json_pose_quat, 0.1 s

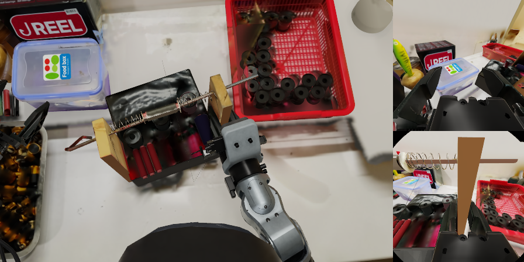R 316 -20 146, 92 34 -17, 35 -94 -2, 15. L 327 298 171, 87 -46 -14, -47 -88 1, 79. Camera 107 15 710, 29 0 -96, 1 -100 0
{"right": {"position": [0.316, -0.020, 0.146], "rotation": [0.121, -0.752, -0.128, -0.635], "gripper": 0.015}, "left": {"position": [0.327, 0.298, 0.171], "rotation": [0.162, 0.735, -0.177, 0.634], "gripper": 0.079}}

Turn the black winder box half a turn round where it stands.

{"right": {"position": [0.311, -0.026, 0.145], "rotation": [0.079, -0.757, -0.092, -0.642], "gripper": 0.000}, "left": {"rotation": [0.162, 0.734, -0.177, 0.635], "gripper": 0.081}}
